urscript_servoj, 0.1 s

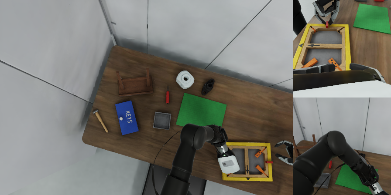R joints -78 -81 126 -15 29 -5 -28, 380 -300 111, -18 74 -65, 97 25 2, 29, tips -54 127 170, -51 176 167, -38 120 98, -57 127 97, -78 130 93. L joints -87 8 -127 16 63 -9 55, 259 -95 36, 6 -16 -99, -95 -31 -1, 10, tips 58 137 169, 55 168 162, 42 123 105, 60 125 99, 80 126 100. Camera 303 350 1218, 14 4 -99, 27 -96 0
servoj([-1.3664, -1.4182, 2.2056, -0.2641, 0.5149, -0.0935, -0.4846]) # right
rq_move(177) # right
set_thumb([-0.054, 0.127, 0.170]) # right
set_index([-0.051, 0.176, 0.167]) # right
set_middle([-0.038, 0.120, 0.098]) # right
set_ring([-0.057, 0.127, 0.097]) # right
set_little([-0.078, 0.130, 0.093]) # right
servoj([-1.5236, 0.1393, -2.2132, 0.2779, 1.0938, -0.1544, 0.9649]) # left
rq_move(228) # left
set_thumb([0.058, 0.137, 0.169]) # left
set_index([0.055, 0.168, 0.162]) # left
set_middle([0.042, 0.123, 0.105]) # left
set_ring([0.060, 0.125, 0.099]) # left
set_little([0.080, 0.126, 0.100]) # left

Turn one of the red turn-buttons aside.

rq_move(161) # right
set_thumb([-0.054, 0.128, 0.170]) # right
servoj([-1.5247, 0.1383, -2.2155, 0.2783, 1.0937, -0.1523, 0.9663]) # left
rq_move(255) # left
